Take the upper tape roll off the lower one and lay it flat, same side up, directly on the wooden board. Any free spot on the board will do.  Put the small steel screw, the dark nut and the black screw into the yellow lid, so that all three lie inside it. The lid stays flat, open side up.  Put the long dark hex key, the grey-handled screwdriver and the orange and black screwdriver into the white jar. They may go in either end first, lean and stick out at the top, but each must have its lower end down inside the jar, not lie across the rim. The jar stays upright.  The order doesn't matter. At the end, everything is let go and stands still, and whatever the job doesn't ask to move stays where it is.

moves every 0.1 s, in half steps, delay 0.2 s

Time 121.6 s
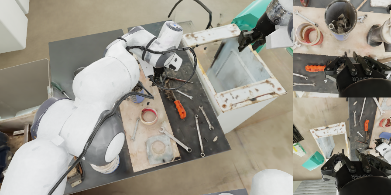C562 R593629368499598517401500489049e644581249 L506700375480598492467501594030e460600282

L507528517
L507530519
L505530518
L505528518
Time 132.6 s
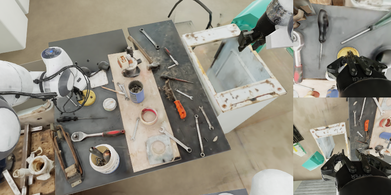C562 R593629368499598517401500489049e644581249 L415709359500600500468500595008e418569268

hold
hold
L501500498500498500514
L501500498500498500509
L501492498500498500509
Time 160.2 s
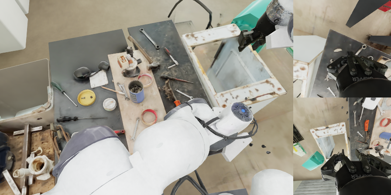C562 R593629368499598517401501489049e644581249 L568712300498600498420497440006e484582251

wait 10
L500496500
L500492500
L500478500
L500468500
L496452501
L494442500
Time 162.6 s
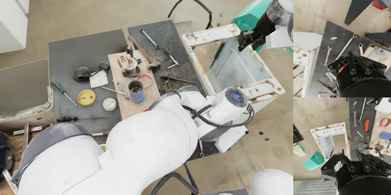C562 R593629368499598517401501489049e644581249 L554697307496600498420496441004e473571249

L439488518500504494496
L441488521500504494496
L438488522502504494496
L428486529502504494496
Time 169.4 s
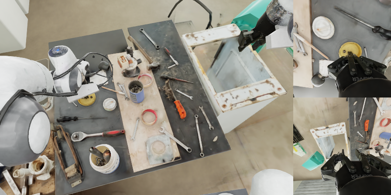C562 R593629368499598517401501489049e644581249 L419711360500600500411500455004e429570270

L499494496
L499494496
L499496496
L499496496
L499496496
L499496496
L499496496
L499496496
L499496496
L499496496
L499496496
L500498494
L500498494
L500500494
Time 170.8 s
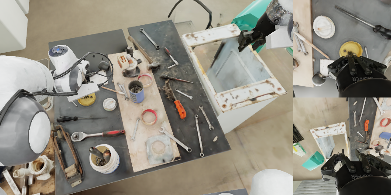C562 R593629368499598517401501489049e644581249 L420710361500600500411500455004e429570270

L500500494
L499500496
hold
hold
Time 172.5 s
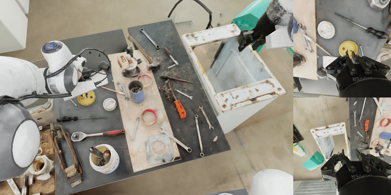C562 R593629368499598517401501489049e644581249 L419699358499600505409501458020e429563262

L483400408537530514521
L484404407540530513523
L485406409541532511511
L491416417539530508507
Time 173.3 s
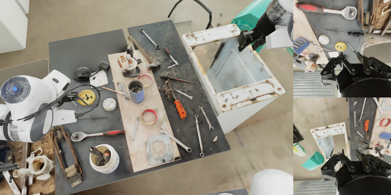C562 R593629368499598517401501489049e644581249 L413674336494592540402501483060e424546224

L499478497509506505500
L498484508507506504500
L498488512505504504500
L498488512505504504500
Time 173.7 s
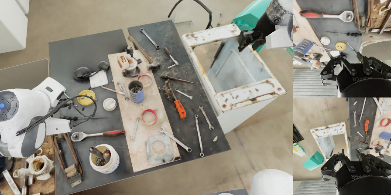C562 R593629368499598517401501489049e644581249 L412670331495589545401502487060e422545215

L498488514505504504500
L496490511
L497494510
L498496506
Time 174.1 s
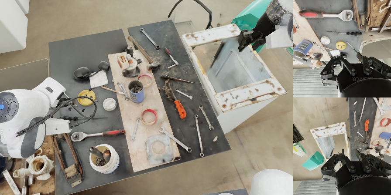C562 R593629368499598517401501489049e644581249 L412669332495588547401501489060e422545214

L500498506
L501498504
L501498504
L501498504
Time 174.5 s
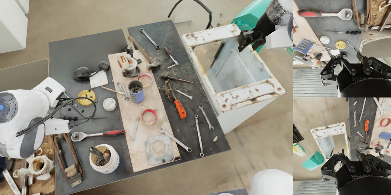C562 R593629368499598517401501489049e644581249 L412669332495588547401500489060e422545214

hold
hold
hold
hold
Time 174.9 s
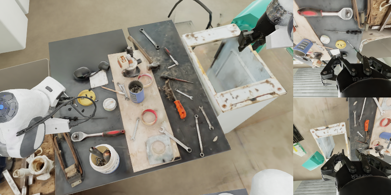C562 R593629368499598517401501489049e644581249 L412668333495588548401500489060e423545214

hold
hold
hold
hold
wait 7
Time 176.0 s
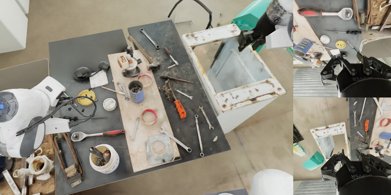C562 R593629368499598517401501489049e644581249 L412668333495588547401500489060e423545214

hold
hold
hold
hold
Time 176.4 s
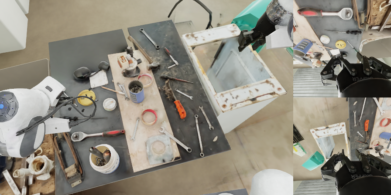C562 R593629368499598517401501489049e644581249 L412668333495588547401500489060e423545214

hold
hold
hold
hold
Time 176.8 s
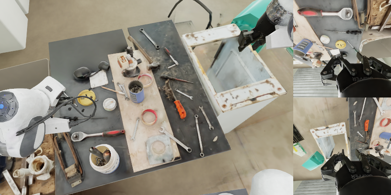C562 R593629368499598517401501489049e644581249 L412668333495588547401500489060e423545214

done
